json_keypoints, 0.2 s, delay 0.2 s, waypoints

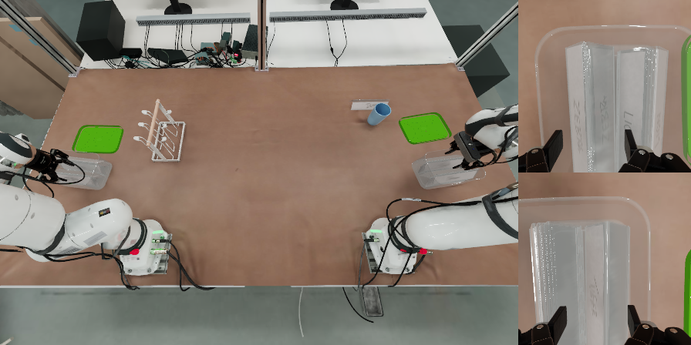R 315 -849 93, -1 0 -100, 99 14 -1, 69. L 270 893 94, 0 0 -100, 99 -13 0, 70. Camera -53 22 936, 35 1 -94, -1 -100 -1
{"right": {"points": [316.3, -848.2, 213.1, 271.3, -854.8, 93.5, 359.3, -842.5, 92.7]}, "left": {"points": [270.7, 893.7, 214.5, 315.0, 887.0, 94.4, 225.9, 899.2, 94.5]}}

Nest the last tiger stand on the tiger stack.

{"right": {"points": [305.9, -852.5, 271.6, 261.1, -846.9, 151.7, 350.1, -856.5, 151.4]}, "left": {"points": [281.1, 893.4, 264.3, 322.4, 876.8, 144.2, 239.1, 909.4, 144.3]}}
